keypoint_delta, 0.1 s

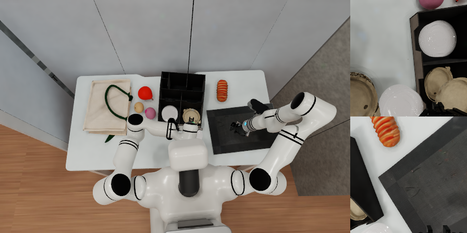R 292 1147 337, -23 97 12, 85 26 -46, 22. L 66 1148 368, 6 92 39, 15 -40 91, 3. Camera 1278, -1 94 34, 100 1 0

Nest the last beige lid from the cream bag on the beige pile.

R500500500496499503504501498 L500499502500500496501497504
